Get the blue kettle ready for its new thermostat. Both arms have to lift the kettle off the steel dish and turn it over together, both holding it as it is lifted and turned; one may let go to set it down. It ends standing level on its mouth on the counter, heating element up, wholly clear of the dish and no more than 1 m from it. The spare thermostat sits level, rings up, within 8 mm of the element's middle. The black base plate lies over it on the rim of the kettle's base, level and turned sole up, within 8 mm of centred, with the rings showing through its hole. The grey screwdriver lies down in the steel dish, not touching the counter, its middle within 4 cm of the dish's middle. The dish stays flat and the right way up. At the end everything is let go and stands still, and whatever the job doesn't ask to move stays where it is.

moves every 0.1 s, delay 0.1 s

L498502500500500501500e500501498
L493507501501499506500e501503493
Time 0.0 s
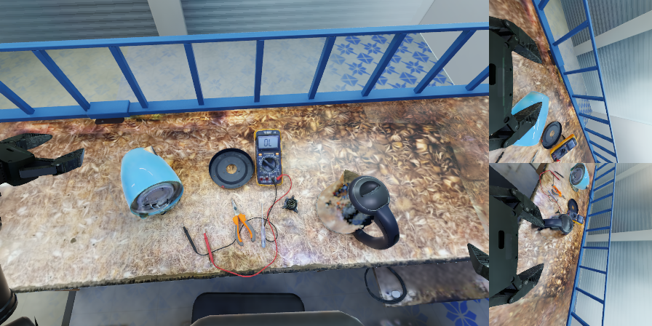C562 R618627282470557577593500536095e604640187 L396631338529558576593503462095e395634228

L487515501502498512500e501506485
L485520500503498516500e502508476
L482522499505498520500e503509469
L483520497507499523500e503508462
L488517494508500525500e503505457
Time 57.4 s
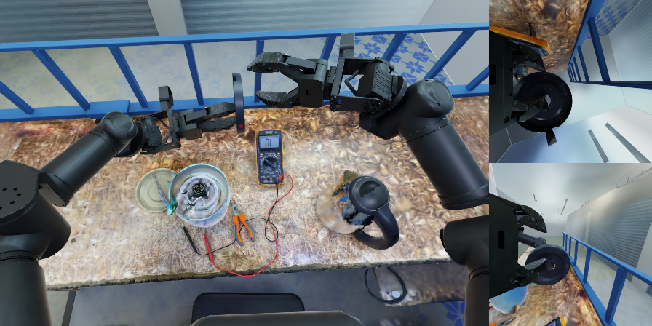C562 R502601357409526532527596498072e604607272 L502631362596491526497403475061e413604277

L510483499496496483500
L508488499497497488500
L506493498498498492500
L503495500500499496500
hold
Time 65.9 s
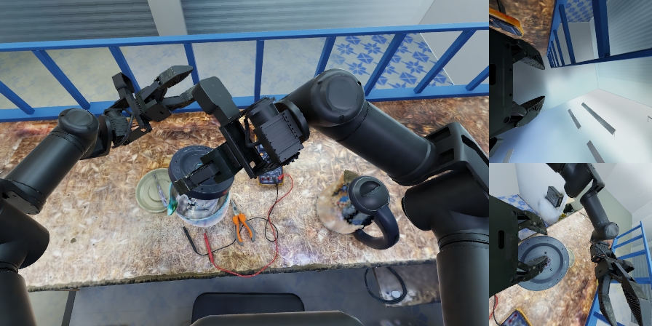C562 R470628304439579506551534579061e582594285 L476609374586471543484407469071e406602272

R515522481522481481500e485475505
R506507494509493492500e494489502
R501501499503499498500
hold
hold
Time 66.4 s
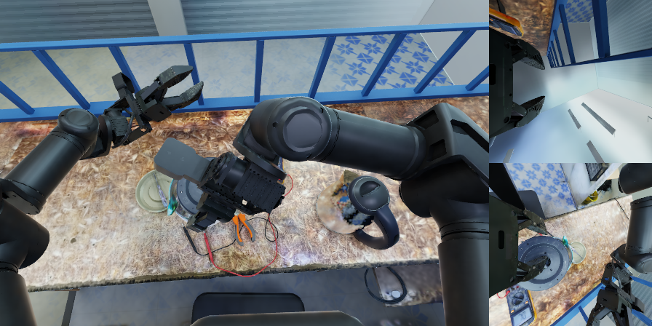C562 R475636297457588517536500593061e576585287 L476609374586471543484407469071e406602272

hold
hold
R499500501
R497501501
R494502502
R491503502
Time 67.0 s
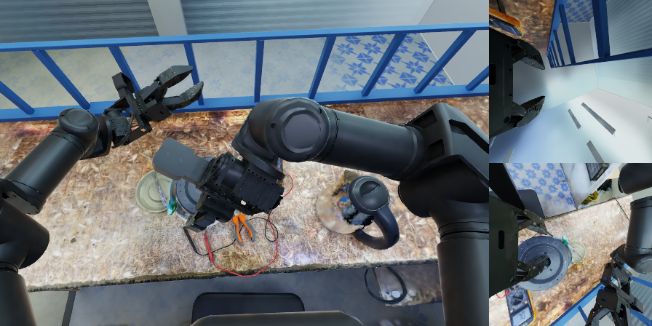C562 R474636297457588517536499593061e576584287 L476609374586471543484407469071e406602272

R489505503e492493501
R488506503e491492501
R490506506
R490507505
R492510502
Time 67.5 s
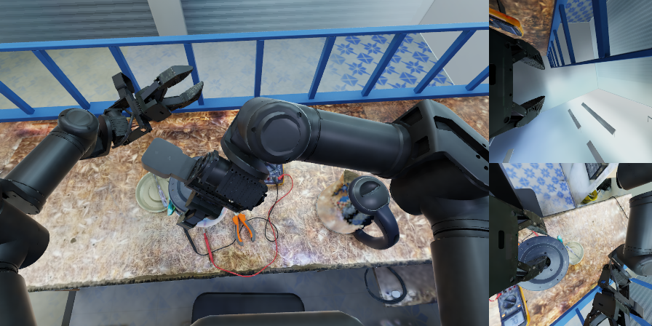C562 R469639299456588518536499593061e572583288 L476609374586471543484407469071e406602272

R494513501
R496513500e498499500
R498512499e500497500
R501507501
R501504501
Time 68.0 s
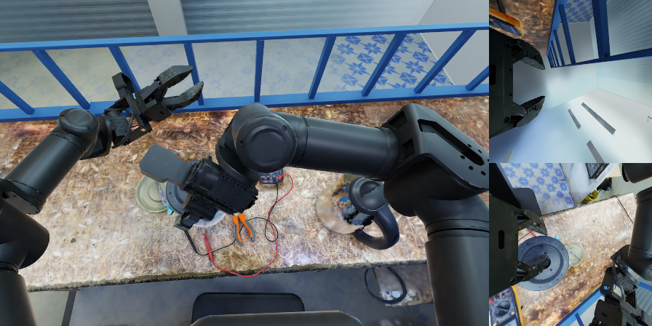C562 R466644299456588517535500594061e570585288 L476609374586471543484407469071e406602272

hold
hold
R501501500499500500514
R500501501499500500509
R501500502500500500506
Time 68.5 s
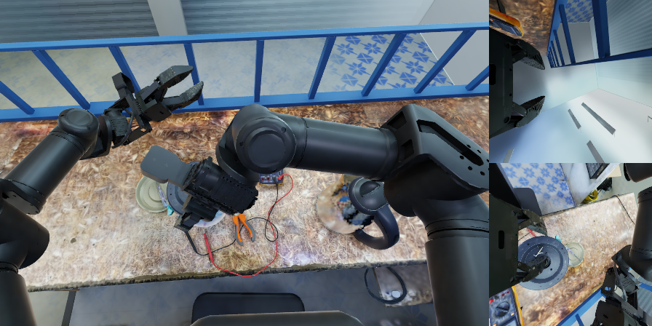C562 R466645300456588517535500594065e570585288 L476609374586471543484407469071e406602272

R500500500
hold
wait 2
R500494500
R500487500
R502472500
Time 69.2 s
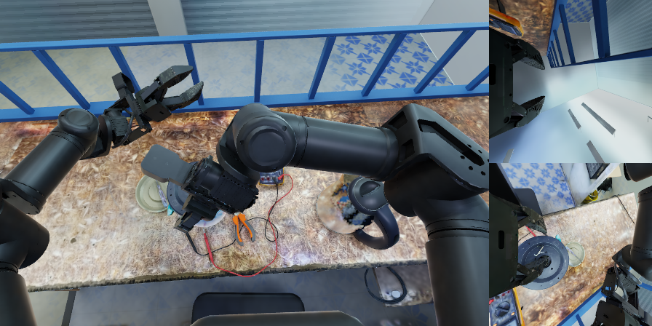C562 R467644299456589516535500594069e570584288 L476609374586471543484407469071e406602272

R504462500
R507457501e506462496
R511457501e509461494
R510468502
R507479502
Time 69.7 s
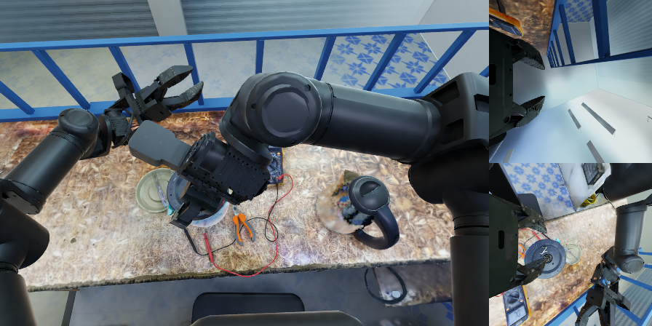C562 R470627298456589516535501594069e572571287 L476609374586471543484407469071e406602272

R503490501
R501495502
hold
hold
hold
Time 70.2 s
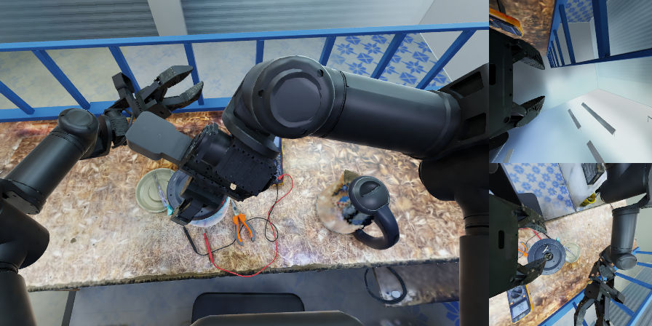C562 R471623298456588516535500594069e573567286 L476609374586471543484407469071e406602272

hold
hold
hold
hold
hold
